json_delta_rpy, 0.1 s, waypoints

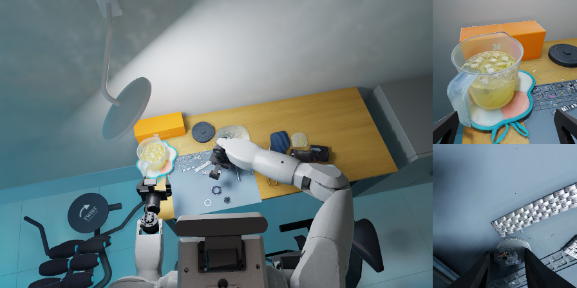R 550 -49 13, -1 -1 -100, 44 90 -1, 34. L 459 239 138, 95 -2 -32, -3 -100 -2, 89. Camera 45 14 1327, 43 -3 -90, -6 -100 0

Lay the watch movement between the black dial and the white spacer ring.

{"right": {"position": {"x": -1.2, "y": 0.6, "z": -0.1}, "rotation": {"roll": -0.3, "pitch": 0.5, "yaw": 0.1}, "grip": 0.27}}
